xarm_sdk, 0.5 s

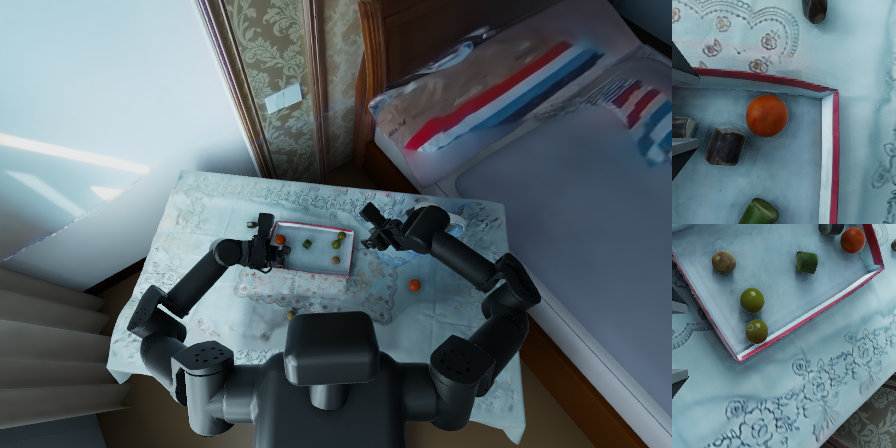R 467 -125 142, 31 40 -86, 78 -62 0, 40. L 439 218 75, 33 -5 -94, -12 -99 1, 39. Camera 24 -17 1221, 42 0 -91, -1 -100 -1
right.set_servo_cartesian([467.3, -124.9, 142.1, -179.9, -30.2, 51.6])
right.set_gripper_position(316)
left.set_servo_cartesian([439.1, 218.0, 75.3, 179.6, -19.3, -6.9])
left.set_gripper_position(310)

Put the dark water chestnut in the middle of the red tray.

right.set_servo_cartesian([467.2, -124.8, 141.9, -179.9, -30.1, 51.5])
right.set_gripper_position(320)
left.set_servo_cartesian([548.5, 317.5, 88.8, 180.4, -19.9, -0.8])
left.set_gripper_position(314)
